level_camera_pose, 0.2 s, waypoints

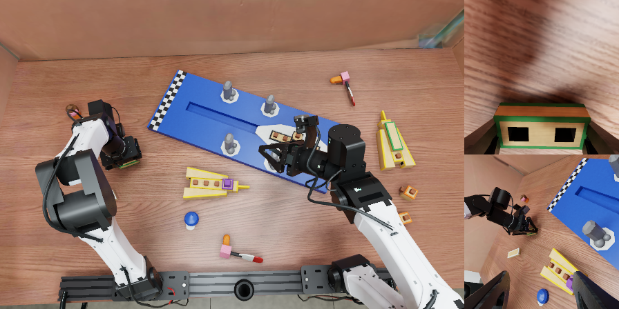R 85 661 265, -80 40 45, 58 71 40, 52. L -328 895 320, 0 100 0, 93 0 37, 63. Camera 909, 0 93 36, 100 0 0
R521665316420540545558571540052 L418724330500600500593500537063

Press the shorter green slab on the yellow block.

R521663319419546537553584512052 L418723330500600500593500537049
